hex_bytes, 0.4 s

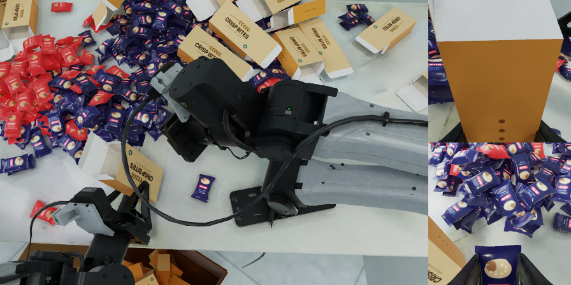R -73 462 257, -63 67 38, 59 9 81, 29. L -143 533 163, 23 16 96, 89 -44 -14, 40. Camera 610, 0 90 43, 100 0 0

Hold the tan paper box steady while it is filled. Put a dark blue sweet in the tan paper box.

8CD80282296D8D464FBAB7EF7F680480880480E9F4
